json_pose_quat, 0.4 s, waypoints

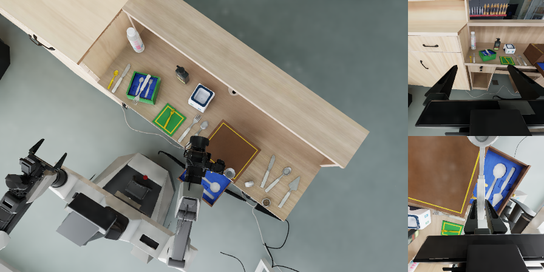R 386 -241 164, 6 -30 -95, -97 -22 1, 15. L 126 327 284, 100 0 -9, 0 -100 -1, 105. Camera 355 -239 1499, 10 6 -99, 51 -86 0
{"right": {"position": [0.386, -0.241, 0.164], "rotation": [0.101, 0.774, -0.614, 0.118], "gripper": 0.015}, "left": {"position": [0.126, 0.327, 0.284], "rotation": [0.001, -0.739, 0.004, -0.674], "gripper": 0.105}}

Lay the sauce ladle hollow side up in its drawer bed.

{"right": {"position": [0.341, -0.221, 0.091], "rotation": [0.120, 0.654, -0.740, 0.098], "gripper": 0.000}}
